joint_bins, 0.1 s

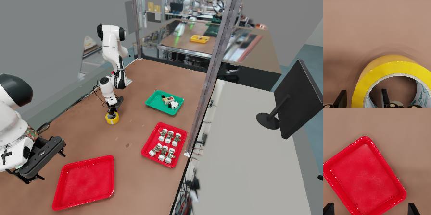R joints -1 -4 0 -101 0 99 -5, 548 -531 426, 3 1 -100, 7 -100 -1, 89. L joints -37 25 -21 -126 15 148 -84, 277 47 45, 0 1 -100, 25 -97 -1, 47. Camera 1007 -563 968, -29 65 -70, 91 42 2

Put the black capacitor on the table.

128 128 128 128 128 128 128 255 128 128 128 128 128 128 128 135
